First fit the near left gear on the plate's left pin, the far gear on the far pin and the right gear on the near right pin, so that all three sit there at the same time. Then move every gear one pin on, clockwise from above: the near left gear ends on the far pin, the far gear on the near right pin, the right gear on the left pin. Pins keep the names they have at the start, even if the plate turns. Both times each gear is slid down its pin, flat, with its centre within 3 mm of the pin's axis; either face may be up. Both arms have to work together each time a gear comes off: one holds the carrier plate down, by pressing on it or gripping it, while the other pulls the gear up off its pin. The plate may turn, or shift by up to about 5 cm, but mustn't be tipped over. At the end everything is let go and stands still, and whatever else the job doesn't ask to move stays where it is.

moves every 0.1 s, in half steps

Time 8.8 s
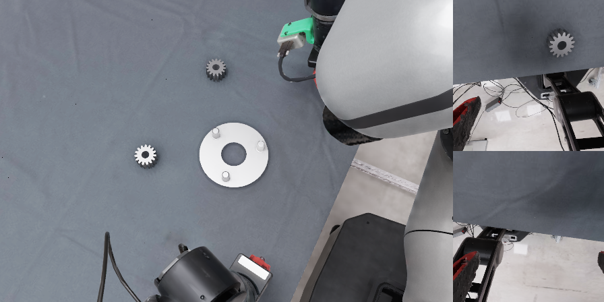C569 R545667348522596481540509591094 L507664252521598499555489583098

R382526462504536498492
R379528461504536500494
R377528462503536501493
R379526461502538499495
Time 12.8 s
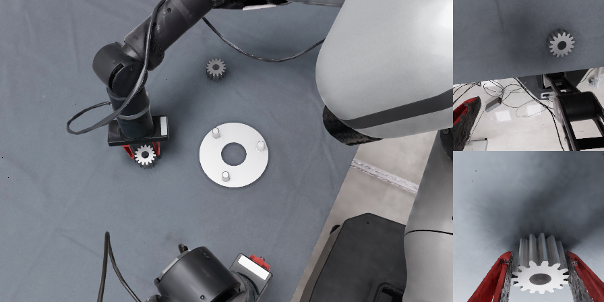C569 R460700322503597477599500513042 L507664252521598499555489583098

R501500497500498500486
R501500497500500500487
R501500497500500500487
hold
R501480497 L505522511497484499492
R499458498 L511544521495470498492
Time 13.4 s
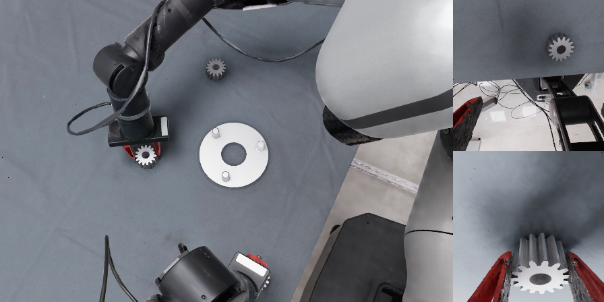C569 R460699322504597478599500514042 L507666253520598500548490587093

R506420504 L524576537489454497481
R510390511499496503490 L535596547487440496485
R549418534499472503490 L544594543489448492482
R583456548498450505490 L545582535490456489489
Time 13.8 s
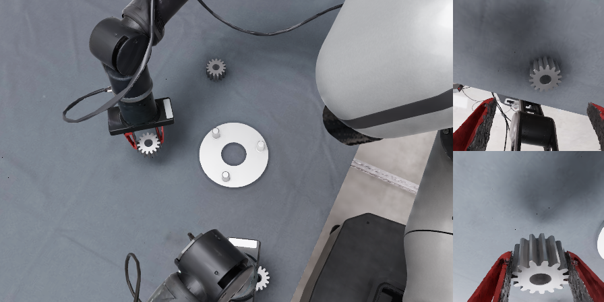C569 R467683323505597478596502529042 L509682262520598502509496600070

R608486553498448501490 L534560523492468493490
R610494554498452501490 L527544518494478496495
R596498548498456501490 L518524509496490497500
R583500543498462501490 L511510503
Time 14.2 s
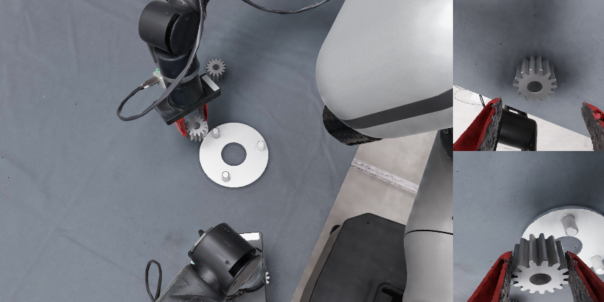C569 R487683331512597479579504561042 L513689265522598501495500600063

R556510530498476501490
R537522519500488500490
R517524511
R506520504502498499490
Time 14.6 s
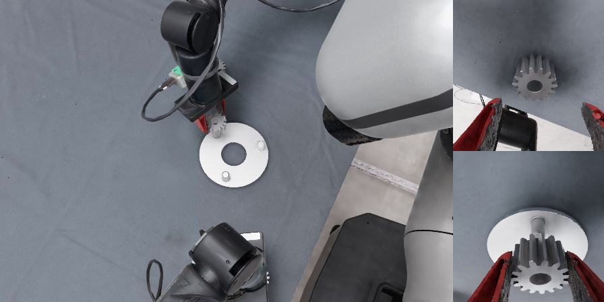C569 R494687334514597480574503567042 L513690265522597501495500600063

R499512503
R498508501502498499490
hold
hold
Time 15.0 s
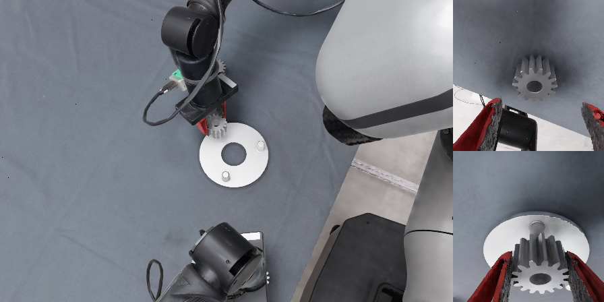C569 R494689334514597481574502568042 L513690265522597501495500600063

hold
hold
hold
R498498501
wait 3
R500504500504500498490 L501520493
R501510497 L501542484
R500512496 L507546483
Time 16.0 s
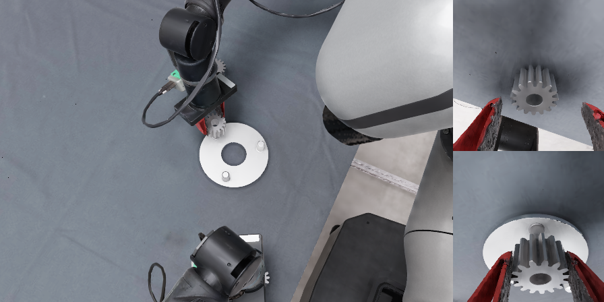C569 R494690335515597483573501568042 L513694264521598502497499600063

R503512496 L508542485496496497500
R504510498 L505526493
R504508498 L504514495
R504508498 L501506497501500497491
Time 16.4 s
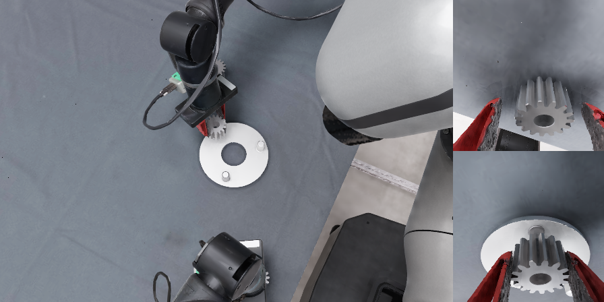C569 R494691334515597483573501568042 L514699263522598501496500600061

R502508499 L501504497501500497491
R502510499 L501502497500498500469
R502512499 L501502497500498500473
R504510498 L501500497500498500486
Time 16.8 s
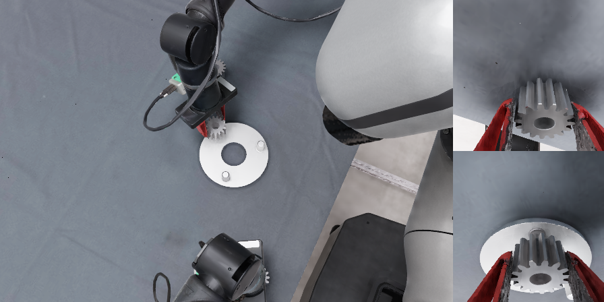C569 R494692334515597483573501568042 L514699263522598501496500600043

R502506499 L501500497500498500486
L501500497500500500486
R502504499
R502504499
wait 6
R500506500
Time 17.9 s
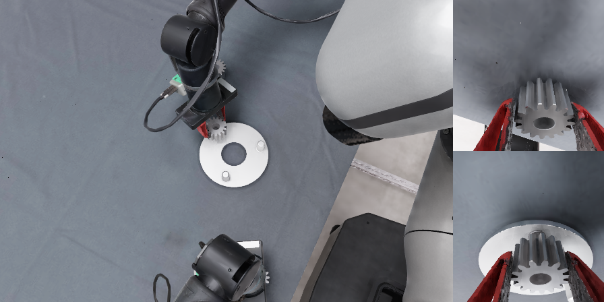C569 R494693334515597483573501568042 L514699263522598501496499600043

R500514500
R502518499
R502518499
R500514500 L500472500
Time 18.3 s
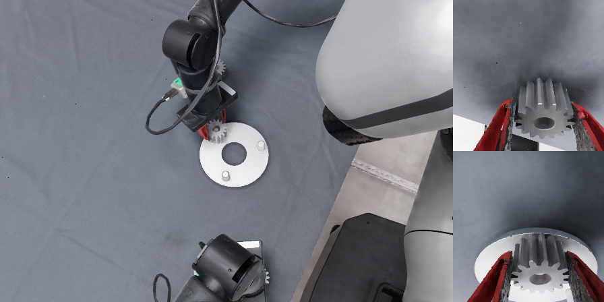C569 R495697335515597483573500568042 L514699263522597501495500600043

R499512498 L500446500
R499508498502500499521 L488410529
R501504497500500500521 L472390559505502504490
R499478498500500500514 L453422611510504506490
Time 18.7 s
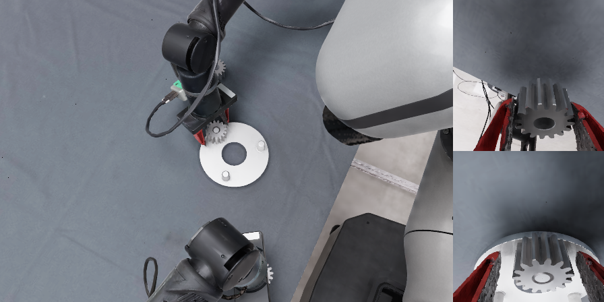C569 R494697334515597483573500568061 L513685266525597498492504600043

R501458502 L445460647513506507490
R498442528 L447484660509504504490
R500442554 L459484658508506503490
R501470594 L466484645508504503490
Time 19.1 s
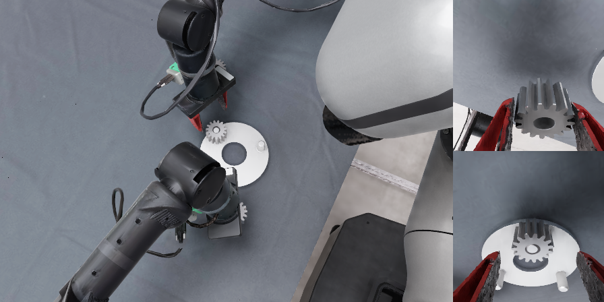C569 R493687340515597483572501569062 L503684292524597502492500600043

R503498615 L473484633507504501490
R505512619 L482498601505504502490
R503512611501506497500 L489512575505504502490
R502508589 L501516542
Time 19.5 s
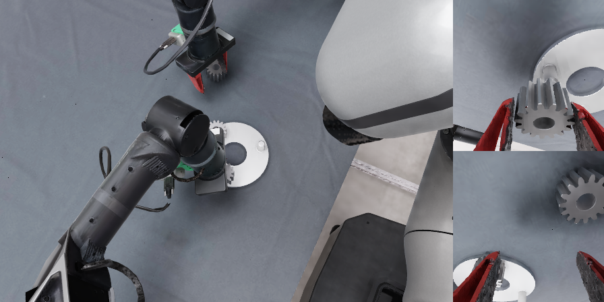C569 R494689361516597483572500570062 L498686308523597503493498600043

R501506576 L506516521501502502490
R500504554 L508512512
R501502542 L505508511499504503490
R502500521 L502500508
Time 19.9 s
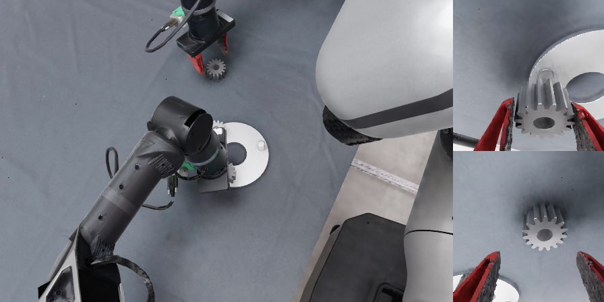C569 R493690370516597484572500569062 L499689309523597502494499600043

R503500510 L503494510
L501492511
L500492509
L500492509
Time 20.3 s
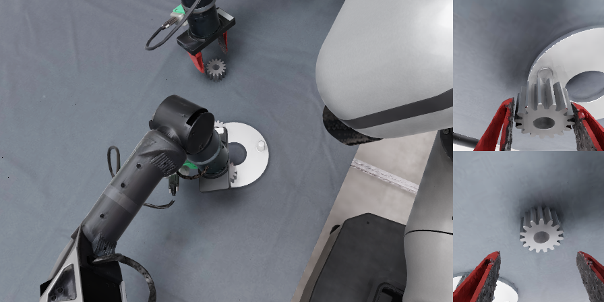C569 R494690371516597484573500569062 L499689309523597502494499600043

L497494508
L498496505
L499498503
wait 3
R502526499 L500506500498500501490
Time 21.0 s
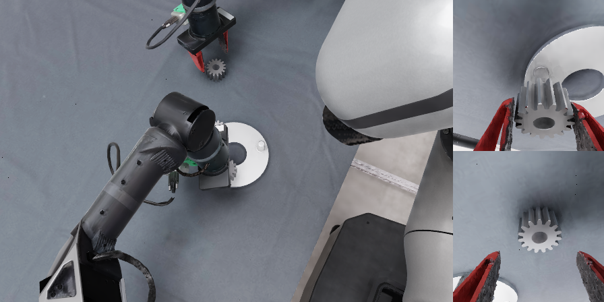C569 R494690371515597483573500568062 L499689310522597502495499600043

R504552498 L500512500496500502490
R508556498 L503512501
R504546495 L506510499
R498526496 L504510500
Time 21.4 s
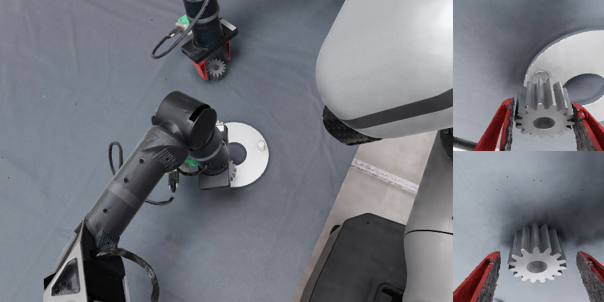C569 R495699371516597482574500568062 L499690311521598501495500600043

R496516497 L502510499
R499508498500498500492 L504508498
R499506498500498500492 L504508498
R499504498500500500470 L504510498
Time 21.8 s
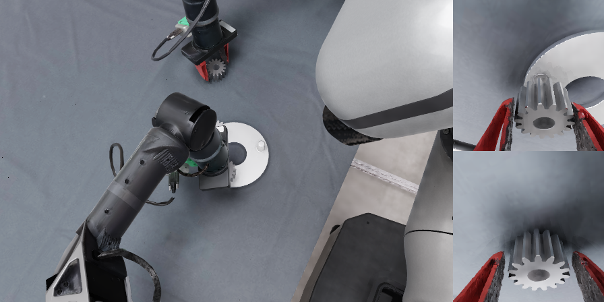C569 R495700371516597482573500568048 L499691311521598501495500600043

R499504498500500500474 L504512498
R499504498500500500487 L504510498
R499504498500500500487 L502508499
R499504498500500500487 L502504499
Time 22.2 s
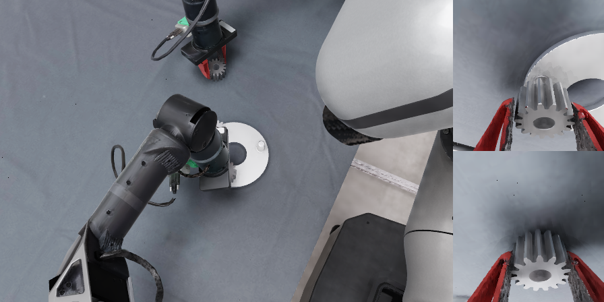C569 R494700371516597482574500568042 L499692310522598501495500600043

R499504498
R499504498
R499504498
R499504498
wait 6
L500508500
L500514500
L500518500
L502520499
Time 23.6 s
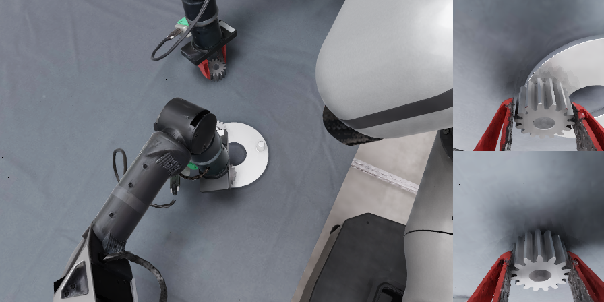C569 R494700371516597482574500568042 L499695310522598501495500600043

L502518499
L502514499
L502508499500500500520
L502504499500500500520
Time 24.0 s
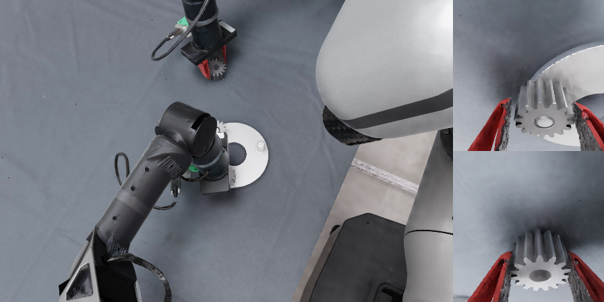C569 R494700371516597482574500568042 L499697310522598501495500600054

L502480499500500500514
L500458500
L503442501510510506495
L500436500518520513495
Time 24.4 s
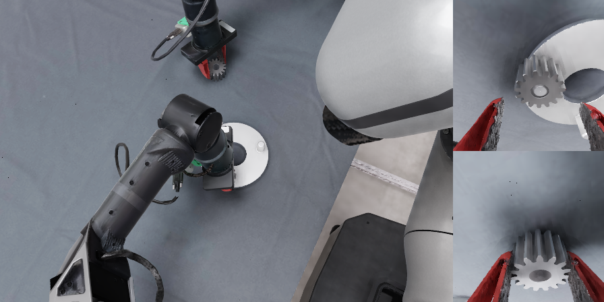C569 R494700371516597482574500568042 L501690311520598504500496600058

R500476500 L504458495530534519486
R499448498 L503482492540542525488
R510408479 L513498486540542527481
R518378469 L522506482541540524486
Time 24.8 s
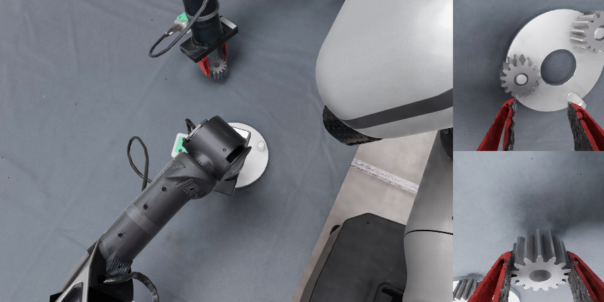C569 R495690367516597482574500567042 L502684312505596529534471590037

R540416428 L528510479541536524478
R556464398499498503490 L528512477542532526484
R571490379496496500490 L535516476540528531479
R569490375494494501490 L539522476540522534487
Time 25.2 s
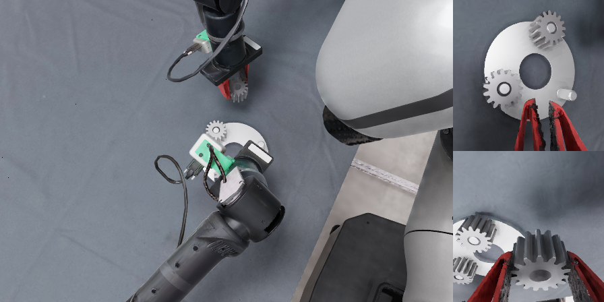C569 R506683347515597481576501565042 L504683313492580559564459565006

R559490387496494502490 L546534476532516540491
R555492396496494502490 L548544475525510545500
R540504424498494501490 L549546482514504545500
R529518447 L545548486504498543500
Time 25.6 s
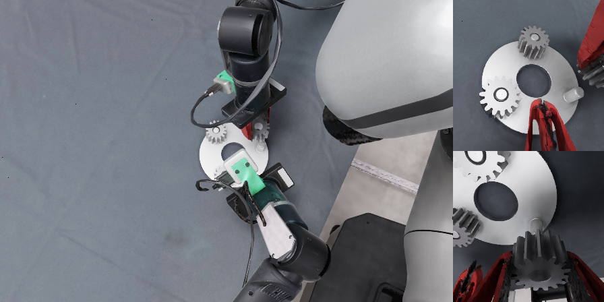C569 R515685329514597479575504566042 L507687312468560573582479553000

R515520477 L537542497499496538500
R510516493502496499490 L536532504500498531500
R502510504 L528524506500500522500
R500506504504498498490 L521518503498500514500
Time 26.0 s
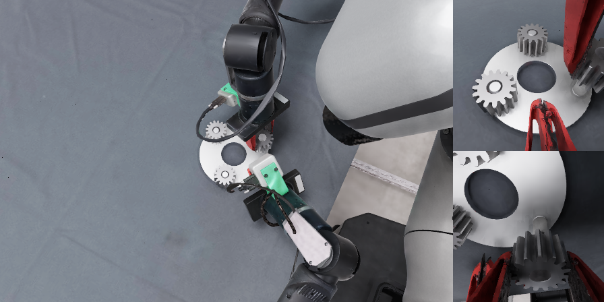C569 R517689326515597479574503567042 L510692312454551573584499554000

R500500504 L513510500499500507500
R500496504 L510504502
R501494506 L504502500
R501494506
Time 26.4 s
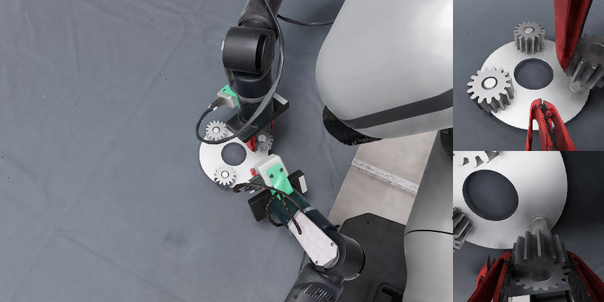C569 R517689326515597480574502568042 L512692312453550572584501554000

R501494506
R501494506
R498494505
R497496504
hold
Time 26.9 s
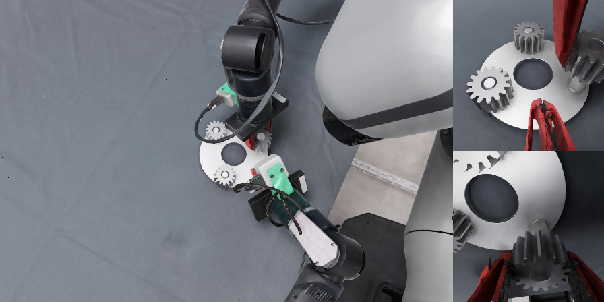C569 R516689327515597481573502568042 L512692312453550573584501554000

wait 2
R504504500502500499490
R511510499504500500490
R510512497
R508510494
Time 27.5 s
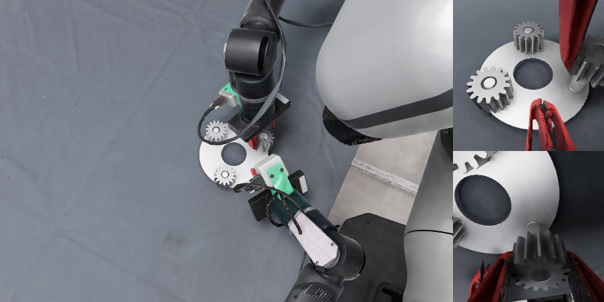C569 R518690327515597483573501568042 L512692312453550573584501554000

R502506495
R501506497
R501508497
R503508496
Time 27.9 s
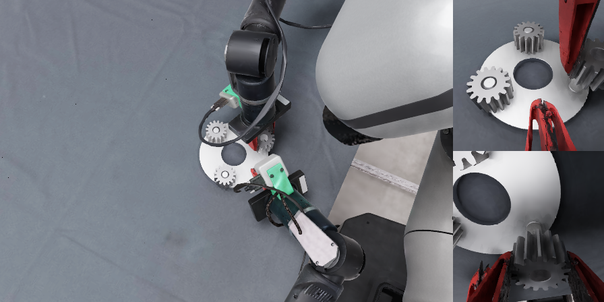C569 R518691327515597483573501568042 L512692312453550573584501554000

R501510497
R501512497
R499510498
R499510498
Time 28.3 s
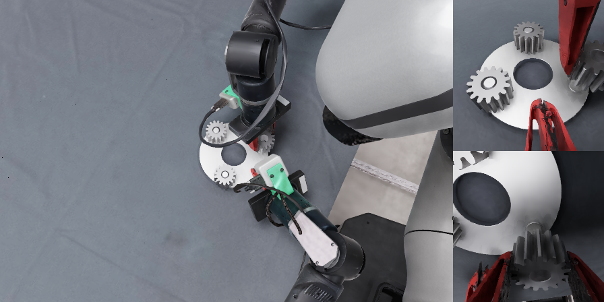C569 R518691327515597483573501569042 L512692312453550573584501554000

R500510500
R500510500
R500510500
R500508500
R500508500
R500508500
R500508500
R500508500
R500508500
R500508500
R500508500
R500498500
R500486500
R500482500496502500490
R500480500492502502490
R503488501496500500490
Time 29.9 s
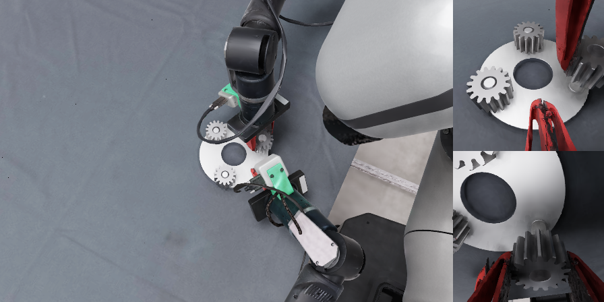C569 R517690327514597480574503567042 L512692312453550573584501554000

R504498503502498499490
hold
R503498496
R503496496
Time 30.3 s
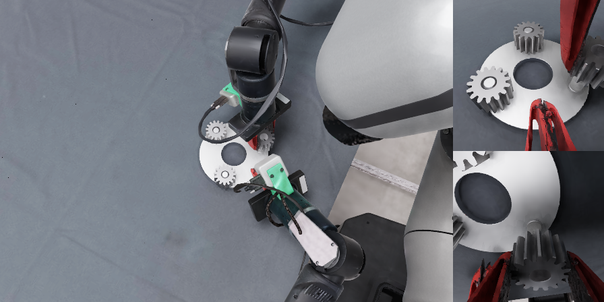C569 R518690327515597481574502568042 L512692312453550573584501554000

R501496497
R501496497
R501494497
R501496497
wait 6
R501500497502500499490
R501502497504498498490
R500504496
R499506498
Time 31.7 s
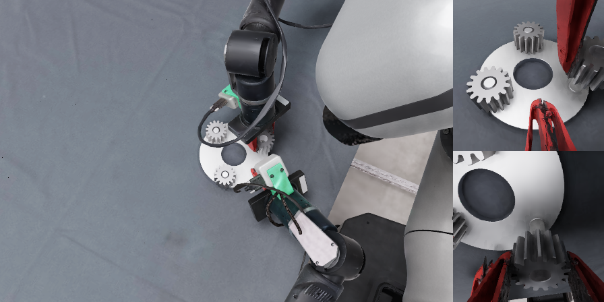C569 R518690326515597482573501569042 L512692312453550573584501554000

R501508502
R502510504
R501510502
R501508502
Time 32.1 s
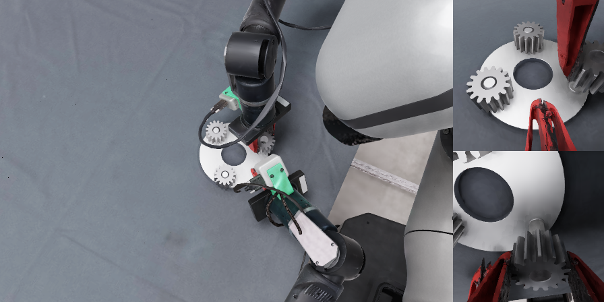C569 R518691326516597482573501569042 L512692312453550573584501554000

R501510502
R501514502
R501510502
R499508503
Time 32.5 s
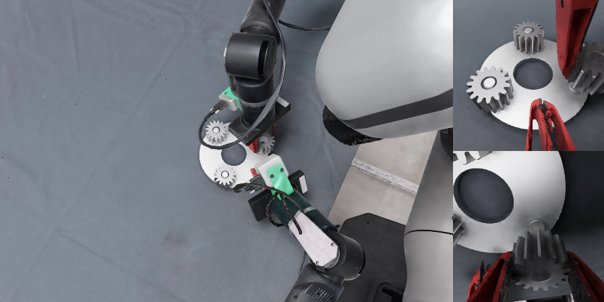C569 R518691326516597482572501569042 L512692312453550573584501554000

R500510504
R500510504
R500510504
R500508504
R500508504
R500508504
R499508503
R501508502
R500508504
R499508503
R499508503
R499498503
R500486504
R500482504498504501490
R499480503493504504490
R503490501496500500490
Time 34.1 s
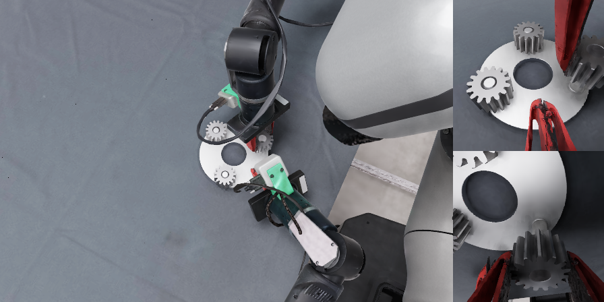C569 R517690326514597480574503567042 L512692312453550573584501554000

R504500503502498499490
hold
R503498496
R501496497
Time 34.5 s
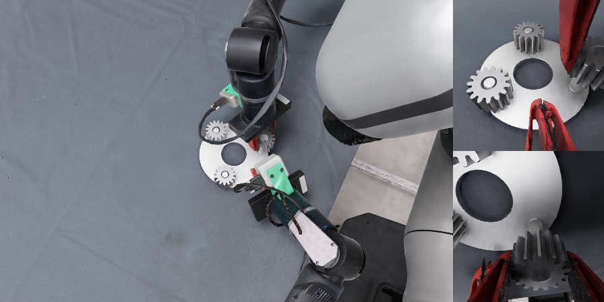C569 R518690327515597481574502568042 L512692312453550573584501554000

R501496497
R501496497
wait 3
R498500501502500499490
R496502502504500498490
R497504499
R497506499
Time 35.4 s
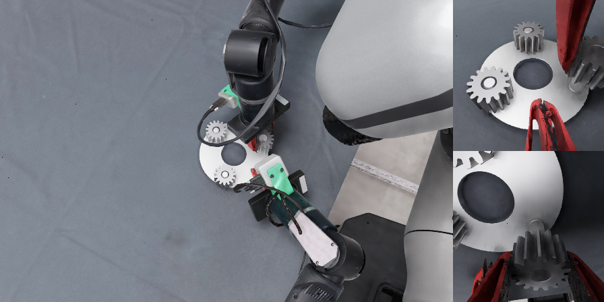C569 R517690326515597482573501568042 L512692312453550573584501554000

R500506500
R503508501
R503508501
R503508501
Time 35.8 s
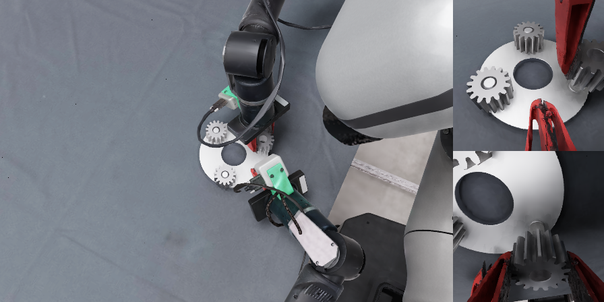C569 R517691326516597482574501568042 L512692312453550573584501554000

R503510501
R503512501
R503508501
R502504499
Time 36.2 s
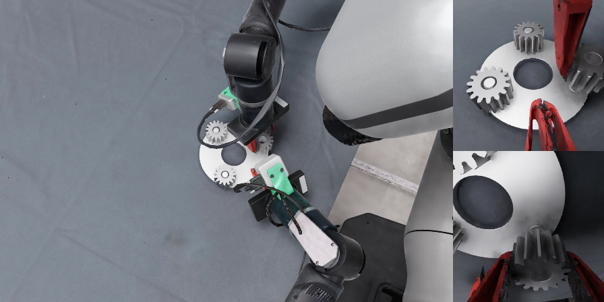C569 R517692327515597482574501568042 L512692312453550573584501554000

hold
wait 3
R502508499
R502516499
R503520501
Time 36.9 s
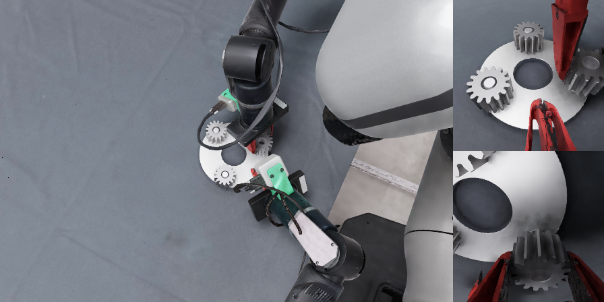C569 R517694327516597483573500568042 L512692312453550573584501554000

R503520501
R502516499
R502512499
R500508500500500500521
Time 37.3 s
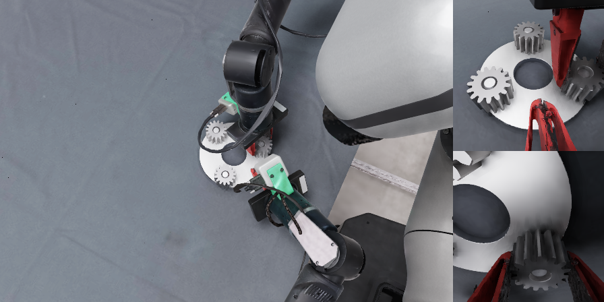C569 R517697327515597483573500568045 L512692312453550573584501554000

R500504500500500500521
R500482500500500500514
R501460502
R466444513
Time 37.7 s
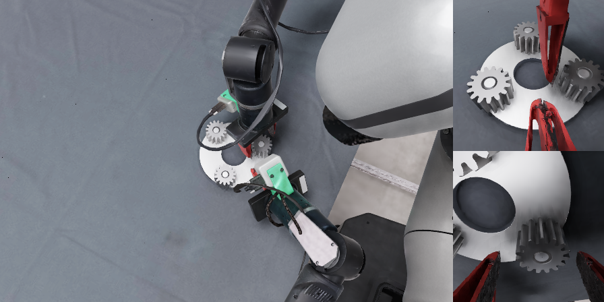C569 R516692327516597482573501568062 L512692312453550573584501554000

R433440527
R402468537 L500514500
R393496537 L500528500
R427532524 L499532498
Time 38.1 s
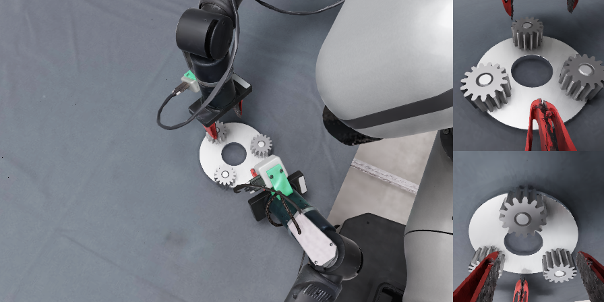C569 R499688334515597483573501569062 L512695313453550573584500554000

R459550512 L499526498
R487552502 L498520496
R497544499 L500518496
R501528497500500500495 L500518496
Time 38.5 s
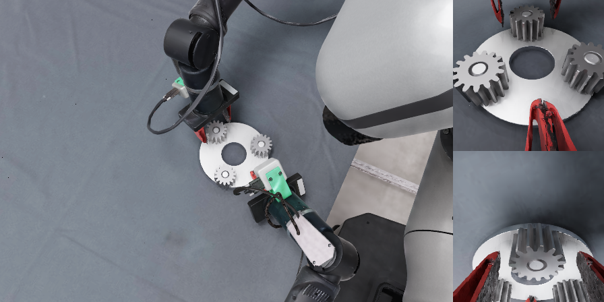C569 R495696334516597483573500568061 L512698313453549573584501554000

R502518499502500499495 L500518496
R500508500 L499516494
R500504500 L499516494
L501514493
